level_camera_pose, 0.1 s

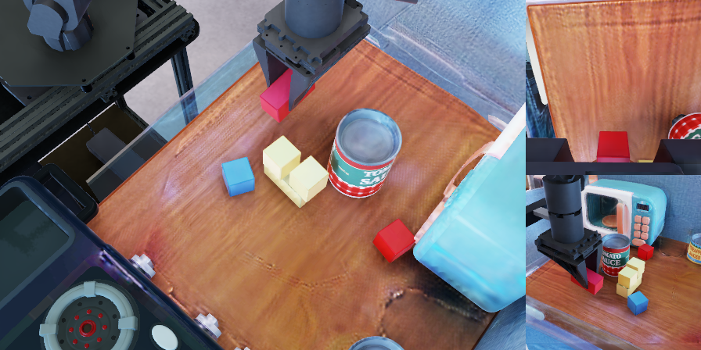R 24 500 355, 3 100 1, 71 -2 -71, 26. Camera 552, 0 89 45, 100 0 0
R506625339503600501571498429026

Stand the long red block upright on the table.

R508619341535589530566499425000
